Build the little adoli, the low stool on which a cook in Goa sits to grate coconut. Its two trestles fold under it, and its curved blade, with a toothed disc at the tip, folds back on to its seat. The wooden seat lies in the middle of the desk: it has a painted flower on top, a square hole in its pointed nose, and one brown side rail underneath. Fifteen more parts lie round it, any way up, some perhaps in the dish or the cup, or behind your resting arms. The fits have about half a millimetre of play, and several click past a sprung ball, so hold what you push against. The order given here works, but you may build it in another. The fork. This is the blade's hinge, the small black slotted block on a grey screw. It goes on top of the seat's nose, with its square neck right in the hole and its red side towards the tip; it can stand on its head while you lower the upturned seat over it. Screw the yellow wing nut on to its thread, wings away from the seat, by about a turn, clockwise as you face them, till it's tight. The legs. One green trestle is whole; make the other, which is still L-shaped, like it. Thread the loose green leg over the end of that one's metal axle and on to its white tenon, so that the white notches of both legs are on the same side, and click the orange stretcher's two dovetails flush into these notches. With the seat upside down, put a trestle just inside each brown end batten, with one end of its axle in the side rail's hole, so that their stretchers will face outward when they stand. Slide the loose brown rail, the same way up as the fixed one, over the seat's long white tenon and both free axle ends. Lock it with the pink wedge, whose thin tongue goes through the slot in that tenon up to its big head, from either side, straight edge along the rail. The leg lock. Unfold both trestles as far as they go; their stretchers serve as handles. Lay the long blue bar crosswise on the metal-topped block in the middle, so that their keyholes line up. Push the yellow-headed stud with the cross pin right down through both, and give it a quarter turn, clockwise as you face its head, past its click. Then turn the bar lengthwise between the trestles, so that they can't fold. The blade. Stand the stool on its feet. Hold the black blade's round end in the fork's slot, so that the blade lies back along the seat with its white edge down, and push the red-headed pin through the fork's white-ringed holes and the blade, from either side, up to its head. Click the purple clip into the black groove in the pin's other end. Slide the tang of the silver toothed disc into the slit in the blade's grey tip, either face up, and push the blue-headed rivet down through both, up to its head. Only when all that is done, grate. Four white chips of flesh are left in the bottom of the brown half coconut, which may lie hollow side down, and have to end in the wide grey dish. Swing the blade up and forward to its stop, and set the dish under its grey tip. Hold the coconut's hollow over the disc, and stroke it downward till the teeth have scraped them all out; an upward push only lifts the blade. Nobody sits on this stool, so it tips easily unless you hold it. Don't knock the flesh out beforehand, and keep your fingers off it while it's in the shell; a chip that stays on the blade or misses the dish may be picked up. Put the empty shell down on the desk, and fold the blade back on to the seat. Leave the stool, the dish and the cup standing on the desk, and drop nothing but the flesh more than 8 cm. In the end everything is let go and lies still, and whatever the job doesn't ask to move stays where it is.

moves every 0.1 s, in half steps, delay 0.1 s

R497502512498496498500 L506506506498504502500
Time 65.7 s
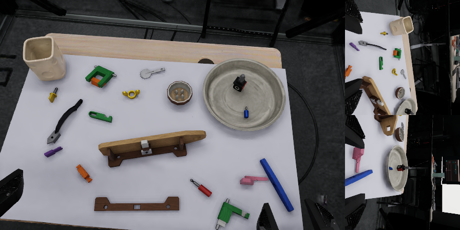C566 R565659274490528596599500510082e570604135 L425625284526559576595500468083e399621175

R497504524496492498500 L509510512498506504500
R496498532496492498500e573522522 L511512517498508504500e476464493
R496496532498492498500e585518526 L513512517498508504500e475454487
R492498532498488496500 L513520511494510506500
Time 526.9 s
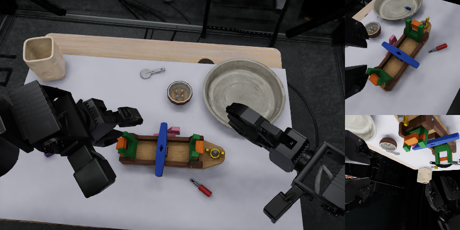C566 R533638314429524567474404506026e635582220 L476647306536589529423545455034e380583244

L476492509497480488500
L473494511497478486500
L473496511499478488500
L475498511499478488500
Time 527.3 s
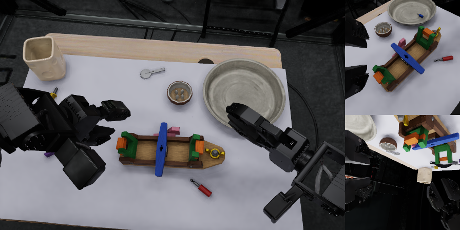C566 R533638314429524567474404506026e635582220 L471646309539586533436551442034e377582237

L475498511497478486500
L474500509497478486500
L473498511497478488500
L474500509495478488500
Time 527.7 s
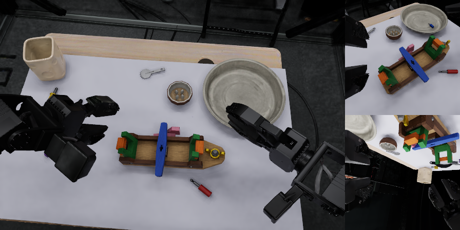C566 R533638314429524567474404506026e635582220 L466645311542583537451555432034e375582231

L476500509497480488500
L473500511497478486500
L473500511495478486500
L474502509497480488500
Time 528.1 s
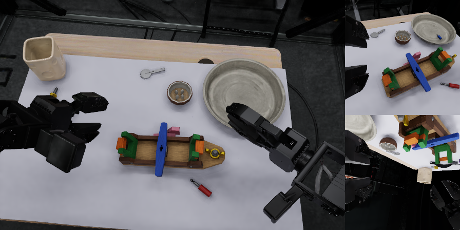C566 R533638314429524567474404506026e635582220 L460645313545579542470557424034e374581225

L473500511497478488500
L472502509495476486500
L476500509497480488500
L473500511497480488500
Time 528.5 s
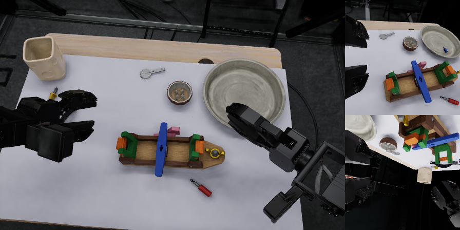C566 R533638314429524567474404506026e635582220 L456645315545576546486557419034e373580221

L471500511497478486500
L471500511497478488500e499484484
L471500511497478488500e499484488
L471502511495478488500
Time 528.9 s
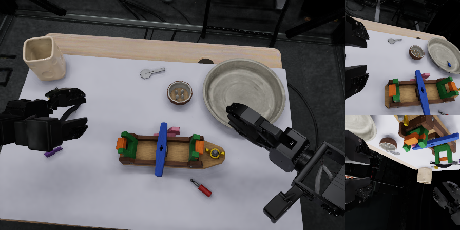C566 R533638314429524567474404506026e635582220 L450645318545572552507556417034e373578217

L471502511495478488500
L473498511497478488500
L471500511497478486500
L473500511497480488500
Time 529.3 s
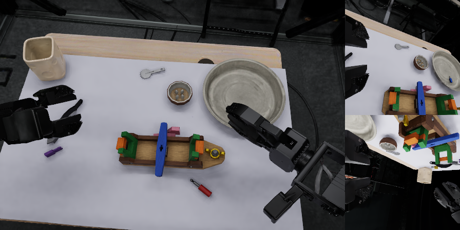C566 R533638314429524567474404506026e635582220 L445645319544570557523552418034e373577214

L473500511497480488500
L473498511497478486500
L471500511497478488500
L474500509497478488500
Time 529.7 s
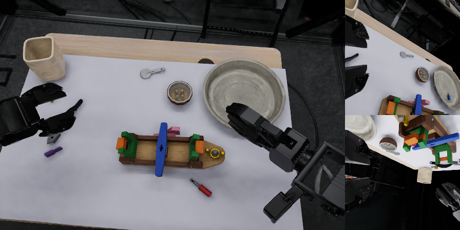C566 R533638314429524567474404506026e635582220 L439645322541567562542546422034e373577212

L473500511497478486500
L473502511497480488500
L473502511497480488500
L474502509495478486500
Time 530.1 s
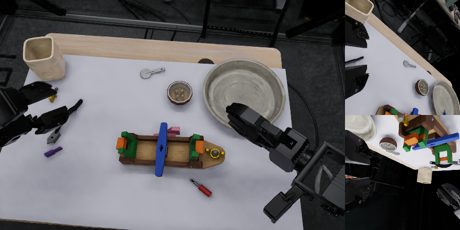C566 R533638314429524567474404506026e635582220 L435645324538565566556541428034e373577210

L474502509497478486500
L475506511497480488500
L476510509497480488500
L475512511497480486500
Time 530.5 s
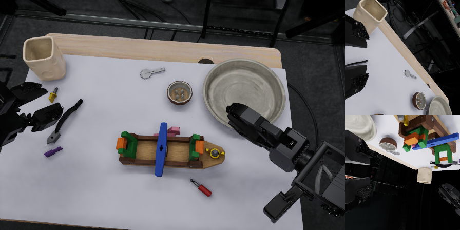C566 R533638314429524567474404506026e635582220 L428646326533563570572532438034e373577209

L488508505496488492500e500492504
L486512505498490494500e500492506
L488514507499488490500
L482522507497484490500
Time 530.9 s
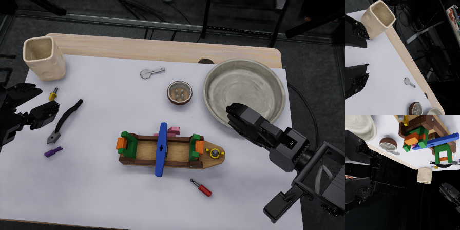C566 R533638314429524567474404506026e635582220 L425648328530562573580525446034e373576209

L486522505497486490500
L488522505497488490500
L488526505496486492500
L488526505496486492500
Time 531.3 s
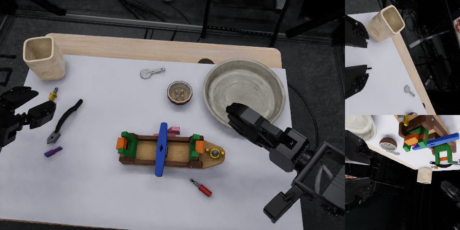C566 R533638314429524567474404506026e635582220 L421652329527561574586519453034e373577210

L490526503497488490500
L488524505498490492500
L490526503498490494500
L492528504498490494500
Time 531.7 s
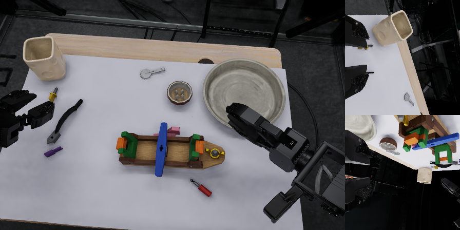C566 R533638314429524567474404506026e635582220 L418657330523561576591514461034e373578212

L492528504496490492500
L492526504496490492500
L492522506498492494500
L494522504498492494500
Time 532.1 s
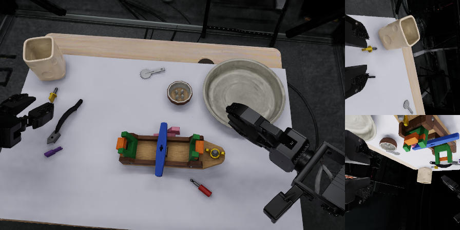C566 R533638314429524567474404506026e635582220 L416661331520561577594508468034e373579214

L496516502498494496500
L500516500498496496500
L498514502498496496500
L498516502498496496500
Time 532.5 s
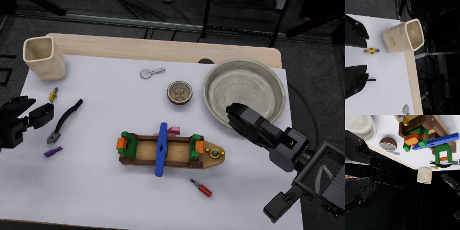C566 R533638314429524567474404506026e635582220 L414665332519561577596505473034e373580215

L498514504500496498500
L500514502498496498500
L500512500498496496500
L500510502
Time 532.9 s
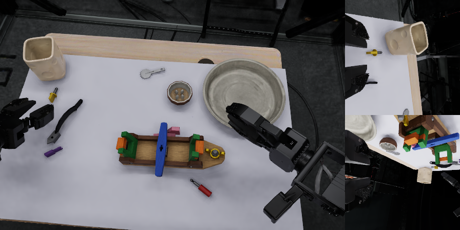C566 R533638314429524567474404506026e635582220 L413667332517561577597503476034e373581216

L500512502500498498500
L500510502
L500510500498498498500
L500508500
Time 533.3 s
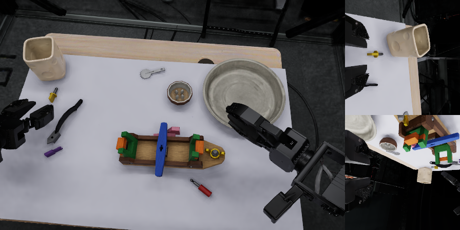C566 R533638314429524567474404506026e635582220 L412669332516561578598501478034e373581217

L502508502500498498500
L502508502500498498500
L502510500498498498500
L502508502498498498500
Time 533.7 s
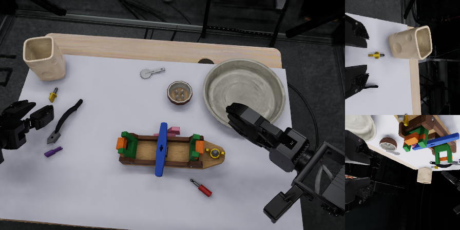C566 R533638314429524567474404506026e635582220 L411670333516561578598500480034e373582218

L502508502500498498500
L502508502500498498500
L500508500498498498500
L502504502
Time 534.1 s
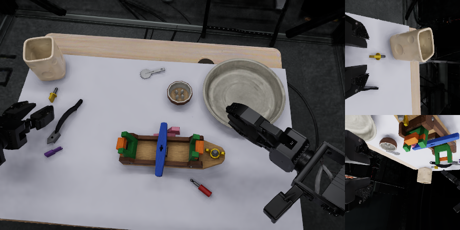C566 R533638314429524567474404506026e635582220 L411672333515561578598499482034e373582219

hold
L506500500
L504500500
L504500500
L504500500
L504500500
L504500500
L504500500
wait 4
L504506508500500500488
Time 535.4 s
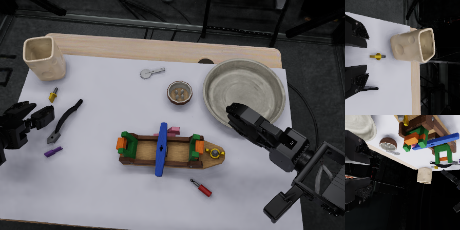C566 R533638314429524567474404506026e635582220 L411672333515561578598498483034e373583219

L505512514502500502488
L503514516502500502490
L501514514
L499512514
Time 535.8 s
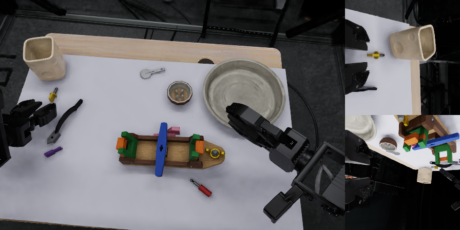C566 R533638314429524567474404506026e635582220 L412674336515561578598499482023e374584222

L500508508
L498508506
L498508508
L499510510
